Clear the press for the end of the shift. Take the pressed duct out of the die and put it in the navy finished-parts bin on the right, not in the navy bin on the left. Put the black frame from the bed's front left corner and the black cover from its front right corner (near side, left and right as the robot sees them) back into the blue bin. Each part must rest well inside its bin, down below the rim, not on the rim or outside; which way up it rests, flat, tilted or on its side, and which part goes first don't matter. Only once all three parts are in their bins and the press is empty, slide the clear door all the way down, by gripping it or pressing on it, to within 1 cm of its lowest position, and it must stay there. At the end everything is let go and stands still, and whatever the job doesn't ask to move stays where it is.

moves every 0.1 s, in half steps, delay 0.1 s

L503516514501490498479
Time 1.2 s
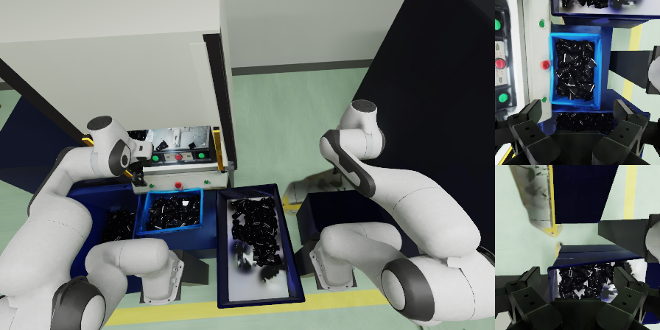C560 R585710370501600496505496400085e592621255 L391707357499600498510498401085e401622241

L508534526503480495479
L513556545507468492482
L518578555506460490492
L518576548505464491500
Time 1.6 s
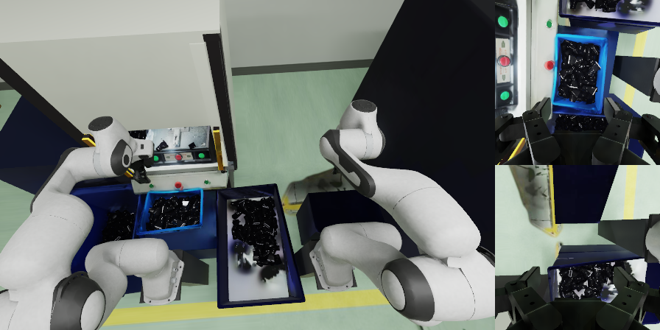C560 R585710370501600496505496400085e592621255 L392711362502600502521501402064e401620245

L517580550503462490500
L519580554505458491500
L516566547505462491500
L517570550505460491500
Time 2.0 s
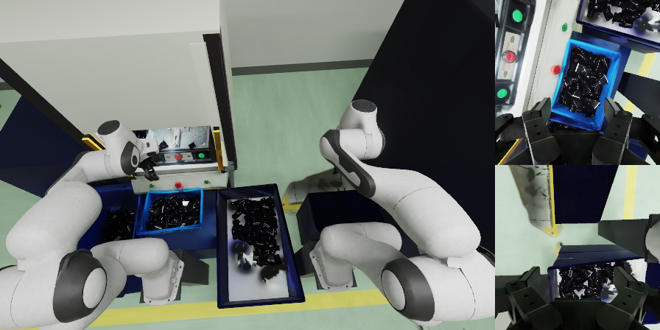C560 R585710370501600496505496400085e592621255 L394721369506600505539502408064e401616255

L517574553508456491500
L514564546507462492500
L516570547505462491500
L517574553507458492500
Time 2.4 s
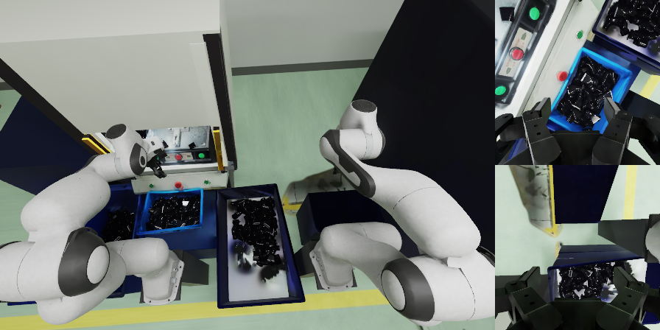C560 R585710370501600496505496400085e592621255 L396730376508599510555504417064e400614265

L514564546507464492500
L515570549507460492500
L516572554508456491500
L514560546507464492500
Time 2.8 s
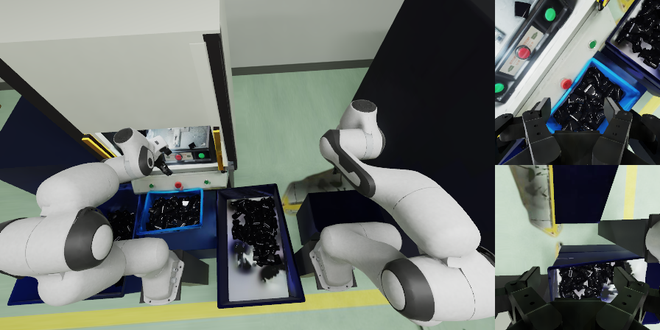C560 R585710370501600496505496400085e592621255 L398738383509598516570505429064e400613276

L517564553508462491500
L519568561508458491500
L518556555508464491500
L524562561508462491500
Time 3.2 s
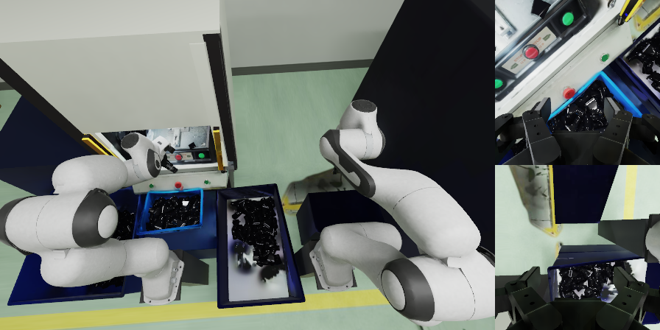C560 R585710370501600496505496400085e592621255 L399745389510597521581505441064e400614286

L526566569511458490500
L523556558508464491500
L527560563510462492500
L528564570512458491500
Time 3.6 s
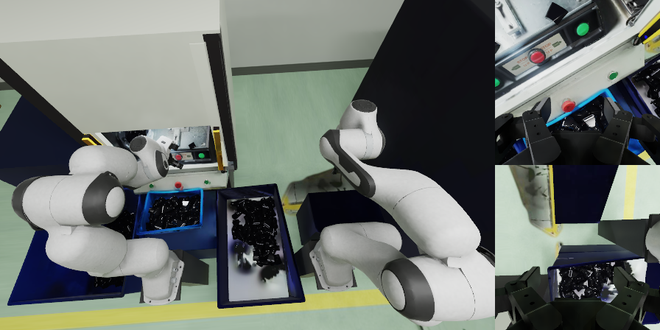C560 R585710370501600496505496400085e592621255 L402754398509596528591504458064e399617300

L522552560511466493500
L525554567511462493500
L526556574516458493500
L521544562513466494500
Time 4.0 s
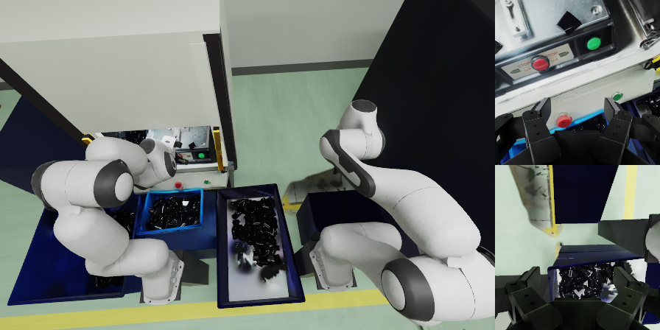C560 R585710370501600496505496400085e592621255 L404759405506594535596503474064e400621311

L523544567516464496500
L521540578518458497500
L521538592526452499500
L526538600529452501500
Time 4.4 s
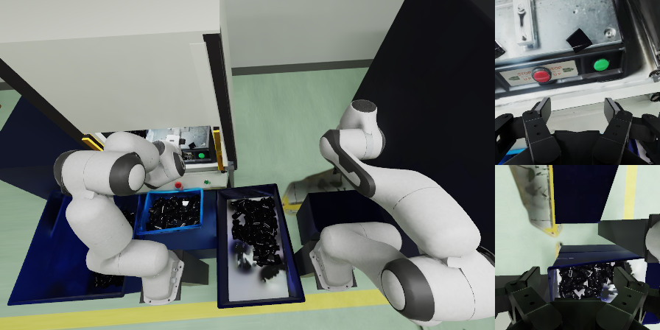C560 R585710370501600496505496400085e592621255 L407764415501590543600502492064e404627321

L523540598530456504500
L515538591528460508500
L505534580524466510500
L501526561518476509500
